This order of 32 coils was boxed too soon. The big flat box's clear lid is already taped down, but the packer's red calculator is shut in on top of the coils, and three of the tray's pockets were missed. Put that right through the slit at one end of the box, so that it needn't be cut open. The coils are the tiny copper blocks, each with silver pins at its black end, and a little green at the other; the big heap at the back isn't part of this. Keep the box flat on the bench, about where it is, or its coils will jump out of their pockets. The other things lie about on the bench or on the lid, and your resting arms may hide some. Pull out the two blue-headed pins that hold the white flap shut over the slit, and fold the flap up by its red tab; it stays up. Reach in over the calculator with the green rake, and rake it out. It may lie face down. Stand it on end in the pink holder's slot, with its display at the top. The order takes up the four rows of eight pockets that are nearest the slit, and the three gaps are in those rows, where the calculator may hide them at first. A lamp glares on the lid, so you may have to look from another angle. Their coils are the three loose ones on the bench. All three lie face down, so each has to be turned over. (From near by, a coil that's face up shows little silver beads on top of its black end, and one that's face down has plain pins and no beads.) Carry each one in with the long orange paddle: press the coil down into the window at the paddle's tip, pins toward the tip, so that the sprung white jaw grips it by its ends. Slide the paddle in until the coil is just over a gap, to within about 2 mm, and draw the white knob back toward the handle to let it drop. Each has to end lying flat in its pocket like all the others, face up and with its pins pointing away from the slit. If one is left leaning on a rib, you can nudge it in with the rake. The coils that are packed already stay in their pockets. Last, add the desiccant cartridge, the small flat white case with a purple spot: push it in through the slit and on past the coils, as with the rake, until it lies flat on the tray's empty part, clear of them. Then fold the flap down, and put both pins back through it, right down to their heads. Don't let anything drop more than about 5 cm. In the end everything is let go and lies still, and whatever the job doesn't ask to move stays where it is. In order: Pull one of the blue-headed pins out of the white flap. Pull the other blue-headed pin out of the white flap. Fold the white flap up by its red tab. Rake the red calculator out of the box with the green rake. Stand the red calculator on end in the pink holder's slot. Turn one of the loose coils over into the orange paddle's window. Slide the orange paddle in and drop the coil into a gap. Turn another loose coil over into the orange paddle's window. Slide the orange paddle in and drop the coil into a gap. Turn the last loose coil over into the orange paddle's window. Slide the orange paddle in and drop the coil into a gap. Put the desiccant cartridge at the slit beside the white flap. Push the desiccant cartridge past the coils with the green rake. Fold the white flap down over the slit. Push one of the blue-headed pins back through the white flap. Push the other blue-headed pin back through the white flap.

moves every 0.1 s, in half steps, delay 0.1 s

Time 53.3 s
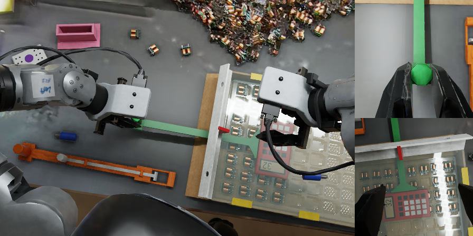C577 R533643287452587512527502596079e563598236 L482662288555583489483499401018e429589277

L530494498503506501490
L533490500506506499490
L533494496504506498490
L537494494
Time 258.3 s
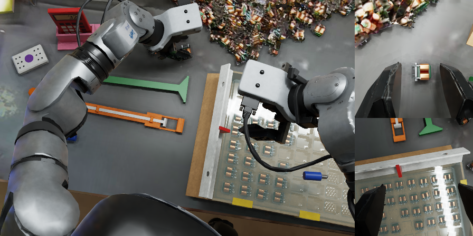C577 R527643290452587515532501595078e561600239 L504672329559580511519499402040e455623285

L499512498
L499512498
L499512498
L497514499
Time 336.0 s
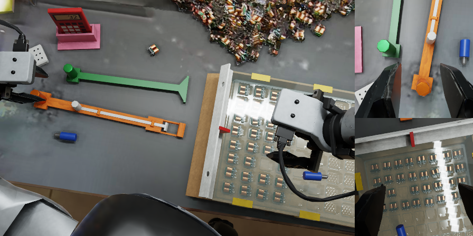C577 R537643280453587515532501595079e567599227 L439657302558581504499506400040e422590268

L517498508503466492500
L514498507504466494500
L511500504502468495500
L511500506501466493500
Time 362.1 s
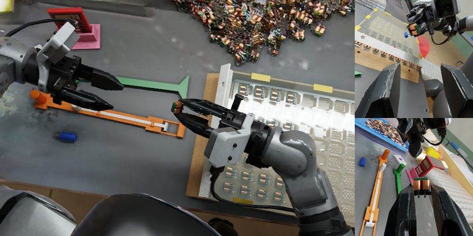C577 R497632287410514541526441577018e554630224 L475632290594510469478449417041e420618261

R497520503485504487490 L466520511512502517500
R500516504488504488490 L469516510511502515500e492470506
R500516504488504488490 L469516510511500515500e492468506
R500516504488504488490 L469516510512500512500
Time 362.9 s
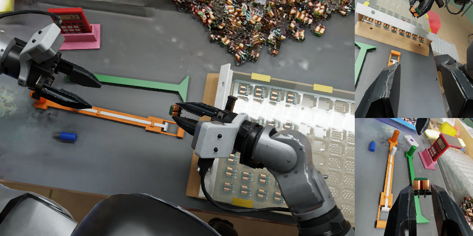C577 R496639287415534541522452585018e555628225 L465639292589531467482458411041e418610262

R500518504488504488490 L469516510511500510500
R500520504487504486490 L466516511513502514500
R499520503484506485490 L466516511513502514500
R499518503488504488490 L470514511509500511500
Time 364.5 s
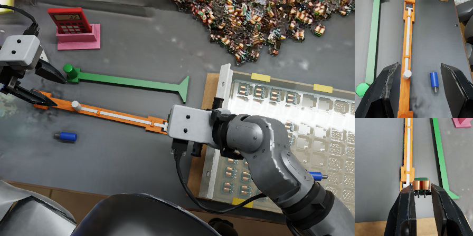C577 R496653287434569530518476595018e553623236 L447650297572563472482478404041e419603266

R505522506485506487490 L461518511515502518500
R504522505485506487490 L462518513515502518500
R504518505488506488490 L464516512512500517500
R504516505488506488490 L465514509512500517500
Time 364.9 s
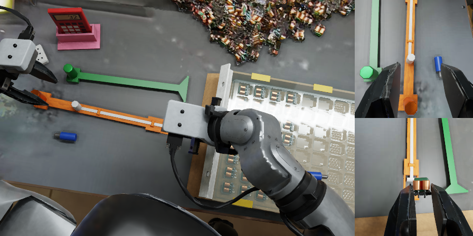C577 R496657287440576525518483597018e551622239 L442653298566571475481484403041e419604266

R502516505488506488490 L465514509511500515500
R503516507488506488490 L465514509511500515500
R504516505488506488490 L466512511511500515500e503494507
R504514505491506489490 L468512508508500514500e502492505
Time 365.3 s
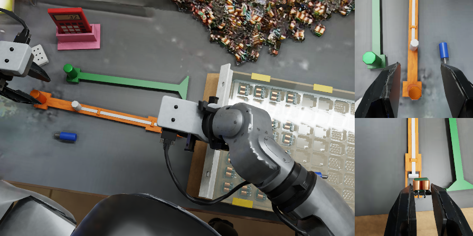C577 R496660287446582521520488597018e549621242 L438655299560577478480489403041e419604266

R504512505491504491490 L470510507508500512500
R502508505495504494490 L475508507507498510500
R502506505495504494490 L475508507507498510500
R502506505495504494490 L476508504507498510500
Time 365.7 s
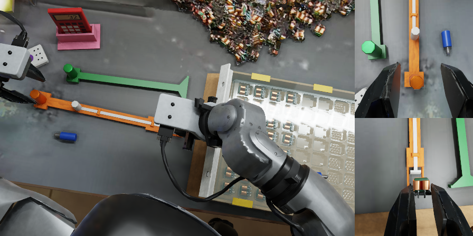C577 R497662287450585517521492598018e547620245 L435657300556580480478491403041e420604267

R503506507495504494490 L476506506507498510500
R502506505495504494490 L476504504507498510500
R501504506496504495490 L475504507507498510500
R501504506496502495490 L474504505505498511500
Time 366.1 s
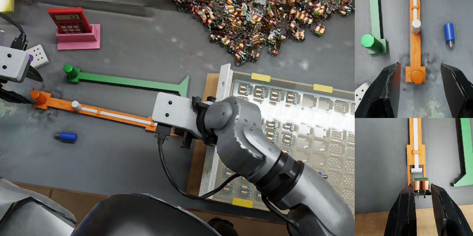C577 R497664287454587515522495597018e545620246 L433658300554583483478494403041e420604267

R501504506496502495490 L476504506504498509500
R501504506496502495490 L477506504504498509500
R502504505496504495490 L478504505506498508500
R502504505496504495490 L476504504505498511500
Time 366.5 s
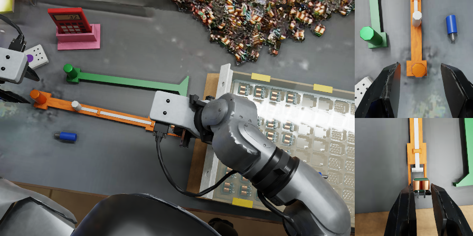C577 R497665287456589512522498597018e544619247 L432659301551584484477496403041e420605267

R502504505495504494490 L476504504505498511500
R501504506495502494490 L475506503505498511500
R501506506496502495490 L474504505504498509500
R502504505 L475502503502498510500
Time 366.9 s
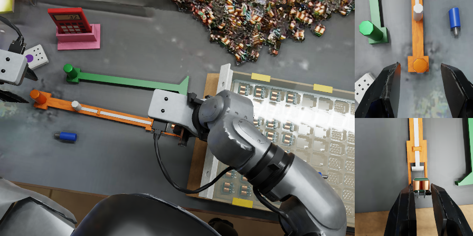C577 R497666287459591510523500597018e542618248 L430660301549586487476498403041e420605267

R501500506 L479500503501498508500e502494505
R498496505 L484500499501498506500
R500496504 L488498503
R500496504 L486496504502496504500
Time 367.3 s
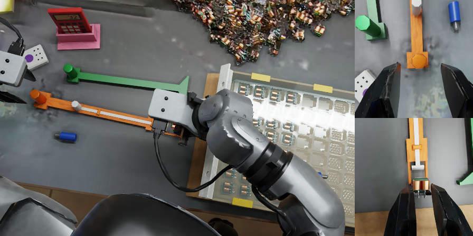C577 R497667287459591509524501597018e542618249 L429661301547587486475498403041e420605268

R498496505 L486496504502496504500
R498496505 L486496504
R498496505 L488496503
R498496505 L488496503502496504500
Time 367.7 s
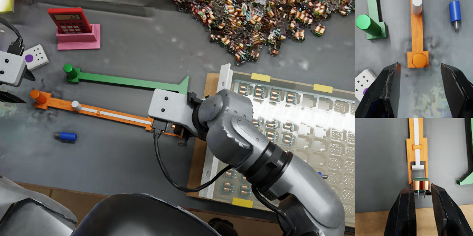C577 R497667287459591509524501597018e542618249 L429661301547587487476498403041e420605268

R498496505 L488496503
R500496504 L488496503
R500496504 L486496504502496504500
R498496505 L486496504502496504500
R500496504 L486496504502496504500
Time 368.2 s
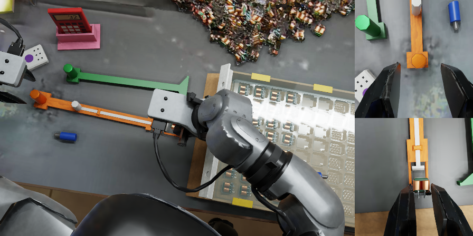C577 R497667287459591509523501597018e542618249 L429661301547587487475498403041e420605268

R500496504 L489496505
R500496504 L489496505
R500496504 L491498504
R500496504 L493498503
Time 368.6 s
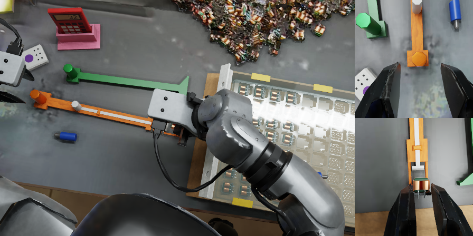C577 R497667287459591509523501597018e542618249 L429661301547588487476499403041e420605268

R500496504 L492498501
R500496504 L494498501
R500496504 L492498501
R500496504 L492496501
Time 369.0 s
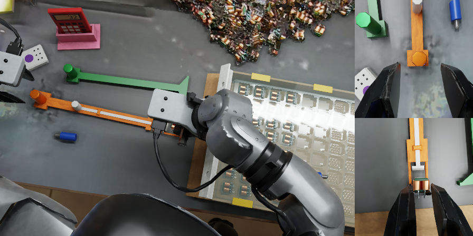C577 R497666287459591509523501597018e542618249 L429661301547587487476498403041e420605268

R500498504 L492496501
R500498504 L492498501
L492498501
L492498501
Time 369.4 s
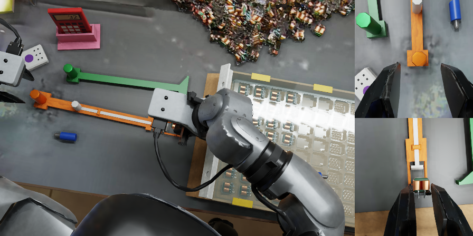C577 R497666287459591509524501597018e542618249 L429661301547588487476498403041e420605268

L492498501
R494500501 L495506502499496503491
R491502500 L498514501499496503491
R491504500 L497520499500498504494
R496506500499500498490 L497522497
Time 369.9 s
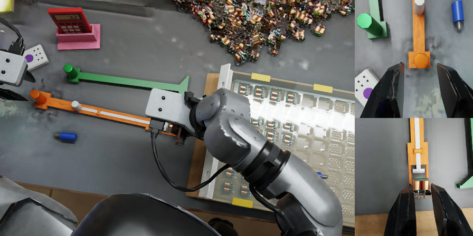C577 R496666287459591509523501597018e541618249 L429662302547587488477499403033e420605268

R496506500 L499520498
R497508499 L497516499
R500508500 L495514498
R500508500 L497514499
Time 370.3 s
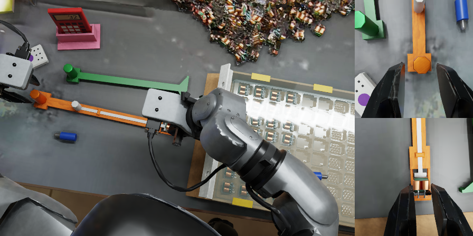C577 R495667287458591508523502597018e540619249 L430665301547588487476499403033e421607268

R500508500 L497514499
R502508499 L497512499
R502510499 L497512499
R502510499 L497512499
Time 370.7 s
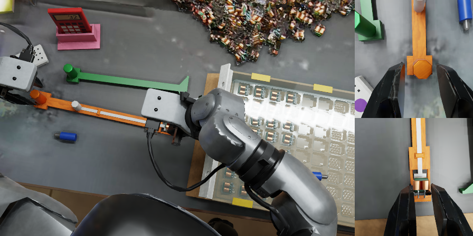C577 R494667287459591508523502597018e540619249 L431667301546588488477499403033e421608268

R504510498 L497512499
R502512499 L496510500
R502514499 L496510500
R504516498 L496510500
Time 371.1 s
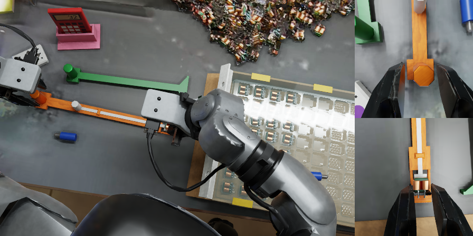C577 R494668287459591508523502597018e540619249 L432669301547588487476499403033e421609268

R504516498 L493506499
R502516499 L495504498
R502516499 L493502499
R501512497 L493502499
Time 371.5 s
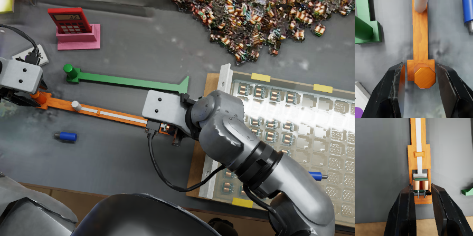C577 R495670287459591508523502597018e539620249 L432670301546588488476499403033e421609268

R503508497 L493502499
R501506497 L493502499
R501506497 L493500499
R501506497 L491500500
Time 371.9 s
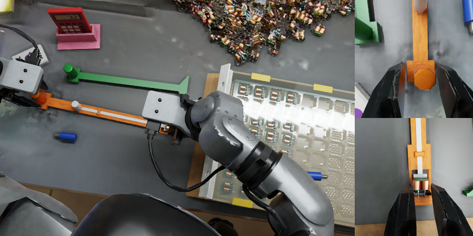C577 R495670287459591508523502597018e539620249 L433670301547588488476499403033e421609268

R501506497 L491500500
R501506497 L489500501
R502504499 L491500500
L491500500
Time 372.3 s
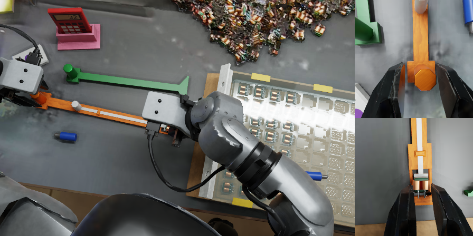C577 R495671287459591508523502597018e539620249 L433670301547588488477499403033e421609268

L491500500
L491500500
L491500500
L491500500
R500504500 L491500500
R500508500 L491500500
R500510500 L490500498
R500510500 L490500498
R500512500 L491500500
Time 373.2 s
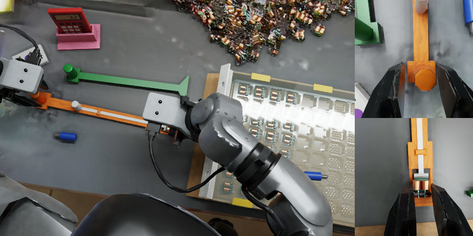C577 R495672287459591508523502597018e539621248 L433670301547588488476499403033e421609268

R500512500 L491500500
R498512501 L491500500
R498512501 L491500500
R500510500 L491500500
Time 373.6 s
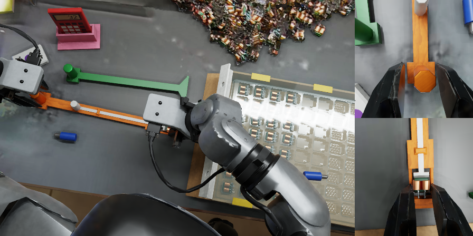C577 R495674287459591508523501597018e538622248 L433670301547587488476499403033e421609268

R502506499 L489500501
R504506498499500498514 L489500501
R503504497499500498510 L489500501
R504506498499500498507 L490500498
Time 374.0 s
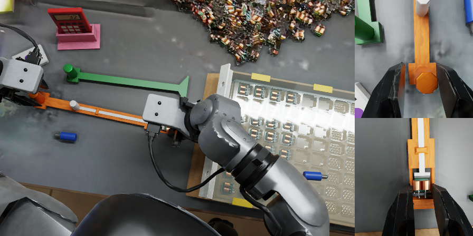C577 R494674287458591508522501598024e538622248 L433670301547588488477499403033e421610268

R504506500 L493500499
R506506499 L493500499
R506506499 L491500500
R505498498 L488500499499498503468
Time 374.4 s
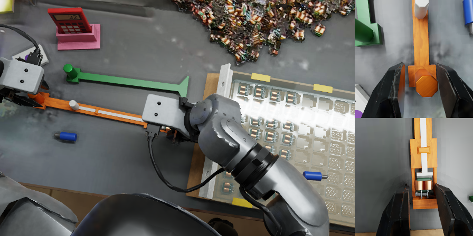C577 R494674287458591508521501598027e538622248 L433670301547587488476499403032e421610268

R506492499 L488500499499498503468
R504488498 L491500500501498502482
R500484500 L492500501501496502483
R501482502 L492500501499496503483
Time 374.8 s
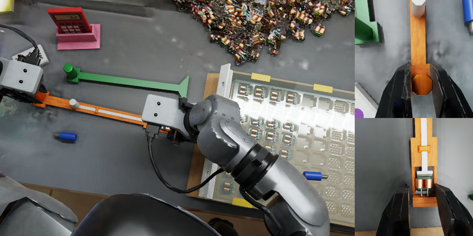C577 R494674287460591508522501598027e538622248 L432670301547588488476499403018e421610268

R501482502 L493500499
R503482501501500502508 L493500499
R502482499501500502509 L493498499
R502482499501500502505 L491498500
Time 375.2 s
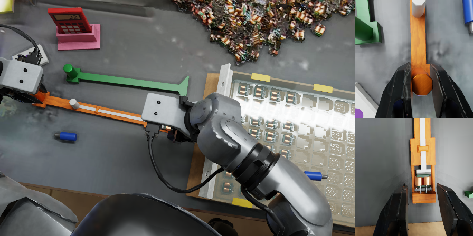C577 R495672287460591509522500598032e539621249 L432670301547588488477498403018e421609268

R502482499 L491498500
R502484499 L492498501
R502484499 L492496501
R502482499 L492496501
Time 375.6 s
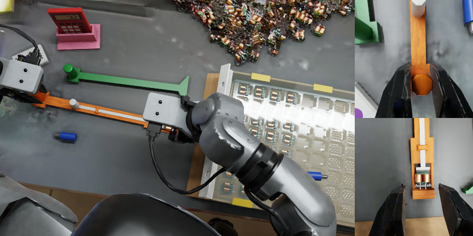C577 R495670287460591509522500598035e540620249 L432670301547588487477498403018e421609268

R504482500 L492496501
R503482501 L492494501
R500488500 L493496503
R500490500 L493496503
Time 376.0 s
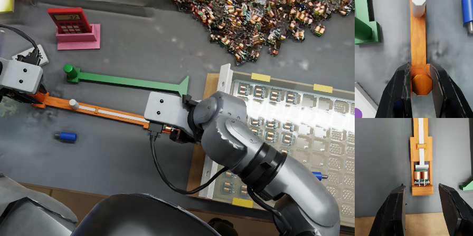C577 R496668287460591509522500598035e541619249 L432670301546588487477498403018e421609268

R500492500 L493496503
R501494502 L493498503
R501494502 L493498503
R501494502 L493498503
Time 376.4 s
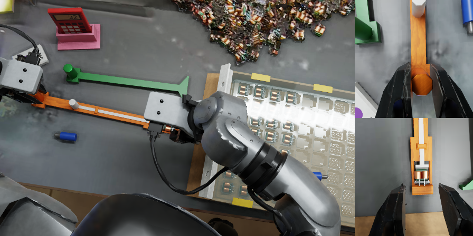C577 R496668287460591509522500598035e541619249 L432670301546588487477498403018e421609268

R501494502 L495498502
R501494502 L495498502
R501494502 L495498502
R498494501 L494498501
L492498501
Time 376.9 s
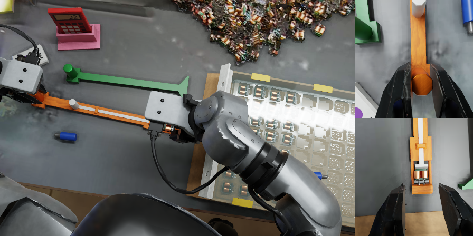C577 R496667287460591509522500598035e541619249 L432670301546588487477498403018e421609268

L494498501
L492496501
L494498501
L493496503
L493496503
L493496503
L491496504
R506490499500502500540 L493496503
R512480497498502501540 L493496503
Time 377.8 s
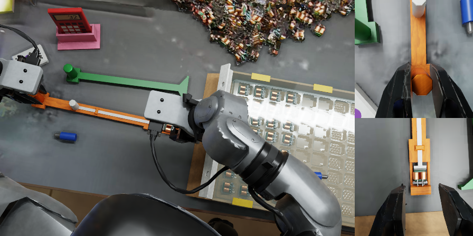C577 R496667287459591509522500598042e541619249 L432670300546588487477498403018e421609268

R515472495498502501530 L493496503
R515472493500502500511 L493496503
R514472492 L493496503
R514472492 L493496503
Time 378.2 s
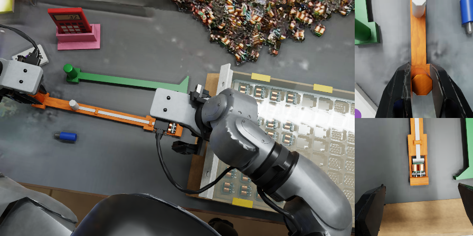C577 R499662286460591510524500597079e544617249 L432670300546588487477497403018e421609268

R515470493499502503500 L493496503
R514474496 L491496504
R515476495 L493498503
R519478494 L495498502
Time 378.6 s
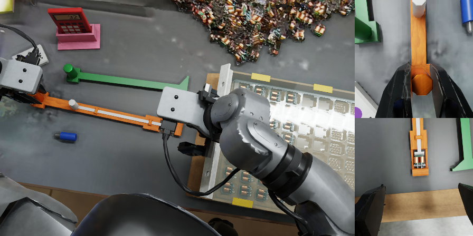C577 R502658285459591510524501597079e547614248 L432670301546588487477498403018e421609268

R523478492
R523478492501502502500
R521476493 L495498502
R521476493 L495498502
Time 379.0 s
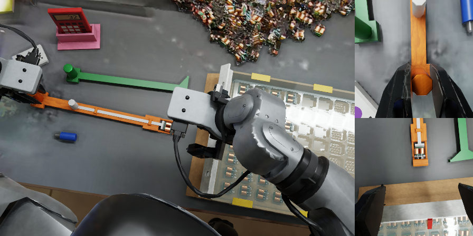C577 R506654284459591510525501597079e551612246 L432670301546588487477498403018e421609268

R523478492501502502500 L495498502
R521480493
R521484493501504502500 L498496501
R524488491 L499492498
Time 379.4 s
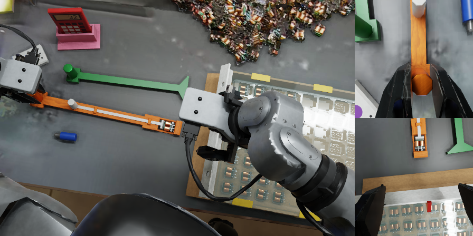C577 R510650282458590511526500597079e554610244 L432670301546588487477498403018e421608268

R529488491 L500490496
R531490490 L504488498
R528490489 L504488498502498499490
R528490489499502503500 L504488498
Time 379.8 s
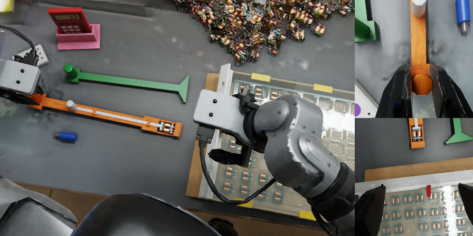C577 R515648281459590512527500596079e558608241 L432668300545588487478497403018e420606267

R528490489 L505488498503498501490
R524492491 L504488500
R524498491501502502500 L505490498
R527502492 L505492498501496497490
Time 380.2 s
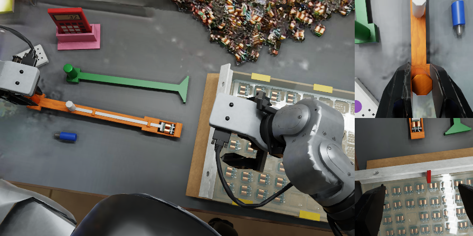C577 R520646279458590512528500596079e561607237 L432666299545589488478498402018e420601267

R531504490501504502500 L503492497
R531504490 L503492497
R533504490 L503490497
R533504491 L502490495501498502490
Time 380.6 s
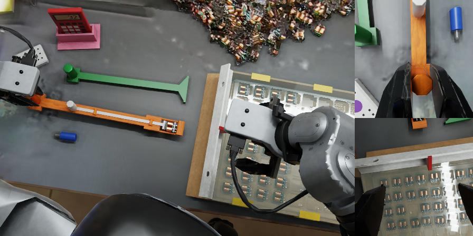C577 R525647277458590512529500596079e564607233 L433665298545588489480498402018e420599267

R533504491499504503500 L504492494
R530504493 L504494494
R528510494 L506496495
R528516494 L506498493
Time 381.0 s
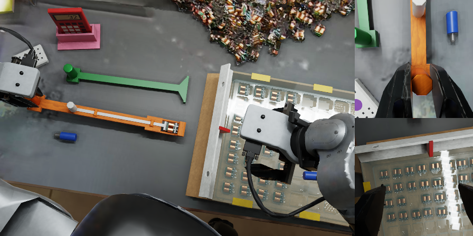C577 R530647275457590512530501595079e566606228 L433663297545589490480498402018e420595267

R531520495 L505500491
R532520494502504499500 L504500489
R535520495 L504500489
R535520495502506499500 L504500489
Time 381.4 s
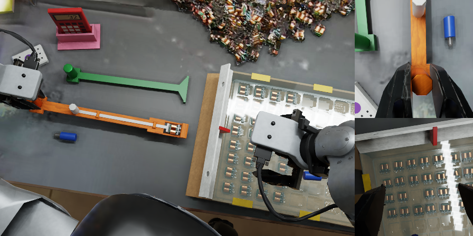C577 R533650273456589512530502595079e567607225 L435663296545589490480499402018e421592267

R533520496 L506500489
R531518497 L505502491
R522512501 L508502483
R516506501 L512502477
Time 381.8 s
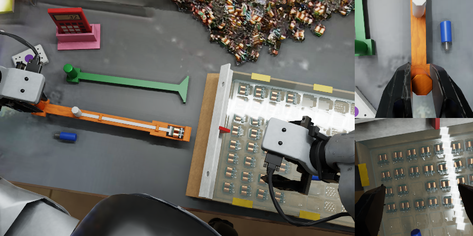C577 R537653272456589512531503595079e567608222 L436662295545589490480499402018e422590268

R512504501 L514502474
R509504500 L518502472
R511504499 L517504470
R511504499 L513504470
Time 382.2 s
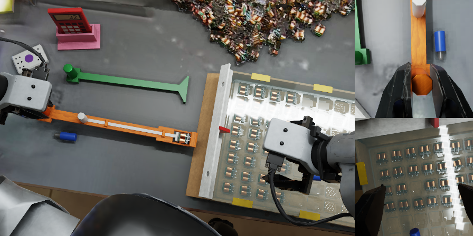C577 R538653272456589512531502595079e567608221 L439662291545589491481500402018e425586269

R509504500 L515506471
R509504500 L518506472
R510504502 L513506476
R510504502 L514506478
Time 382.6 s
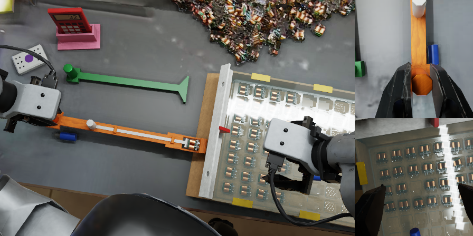C577 R538653272456589512531502595079e567608221 L444662288546588491481500402018e427582270

R509504500 L518504481e496492491
R509504500 L514504483e493494490
R509504500 L516506482
R509504500 L513512476494500505490
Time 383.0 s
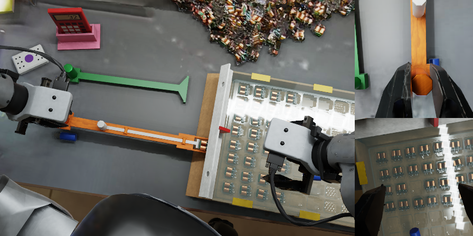C577 R538653272456589512531502595079e567608221 L448661287546588492481501402018e428581269

R509504500 L516506486
R509504500 L520504491
R509504500 L524502491
R507502501 L522502490
